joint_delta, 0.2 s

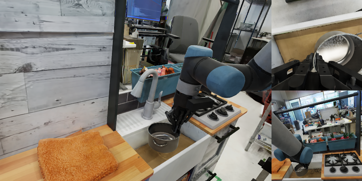R joints -200 -36 101 -155 -90 -190, 618 -76 130, 0 1 -100, 17 98 1, 6. Camera 321 395 509, 70 -58 -43, -58 -80 14

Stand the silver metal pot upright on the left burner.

R467378554513546469494
